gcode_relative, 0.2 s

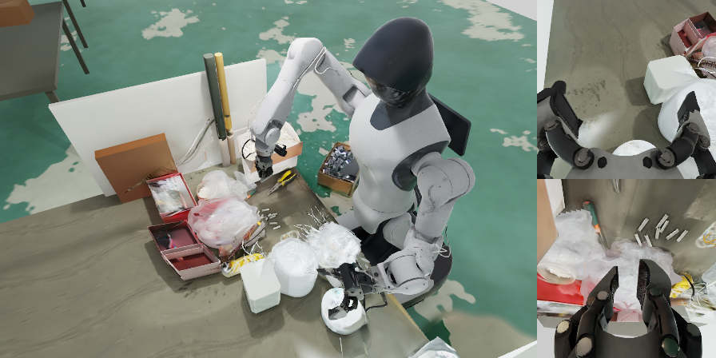R 409 -234 180, 8 3 -100, -36 93 0, 22. L 457 347 294, 92 -25 -30, -26 -97 0, 121. Camera 718 625 1186, -24 -62 -74, -93 38 -2

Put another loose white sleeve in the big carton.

T1 G91 G1 X3.9 Y29.6 Z-46.2 A0.0 B0.3 C3.2 S22.5
